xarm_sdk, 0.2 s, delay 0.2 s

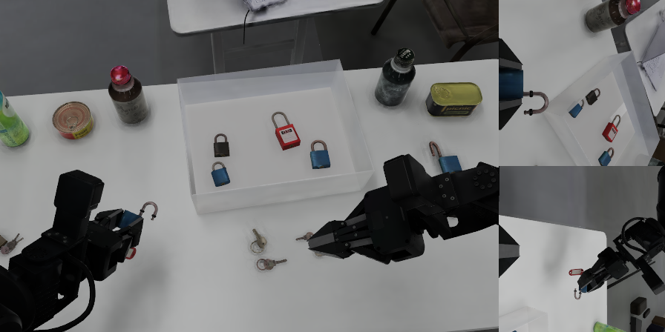R 354 -65 251, 2 83 -56, 100 -2 0, 0. L 458 215 143, 63 -37 -69, -50 -86 1, 30. Camera 142 55 870, 48 -5 -88, -11 -99 0
right.set_servo_cartesian([354.1, -64.9, 251.3, 179.6, -56.1, 89.1])
right.set_gripper_position(0)
left.set_servo_cartesian([458.2, 215.1, 143.1, 179.1, -46.7, -29.5])
left.set_gripper_position(241)

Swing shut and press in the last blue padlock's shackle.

right.set_servo_cartesian([354.1, -64.8, 251.3, 179.7, -56.1, 89.0])
left.set_servo_cartesian([421.6, 117.0, 189.0, 179.9, -55.1, -60.7])
left.set_gripper_position(142)
